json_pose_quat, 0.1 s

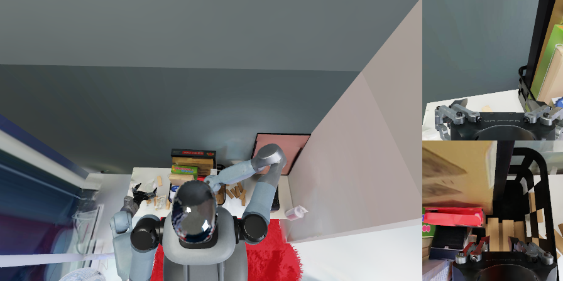R 326 -67 92, 24 -4 -97, -9 -100 1, 31. L 300 334 225, 79 -21 -57, -26 -97 -1, 104. Camera -89 -50 1445, 50 0 -87, -2 -100 -1
{"right": {"position": [0.326, -0.067, 0.092], "rotation": [0.013, 0.991, -0.046, 0.124], "gripper": 0.031}, "left": {"position": [0.300, 0.334, 0.225], "rotation": [0.057, 0.879, -0.117, 0.458], "gripper": 0.104}}

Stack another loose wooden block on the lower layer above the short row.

{"right": {"position": [0.324, -0.086, 0.147], "rotation": [0.008, 0.991, -0.042, 0.127]}}
